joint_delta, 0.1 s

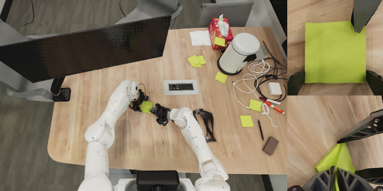R joints -72 -66 62 -84 -52 -34 40, 480 -19 29, 37 71 -60, 44 43 79, 3. L joints 31 -79 -31 -43 18 9 -77, 517 46 15, -6 -32 -95, -98 22 -1, 75. Camera 67 49 1164, 42 -1 -91, 0 -100 1

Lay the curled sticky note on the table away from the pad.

R490527519454538505537497 L500500502501497500501496
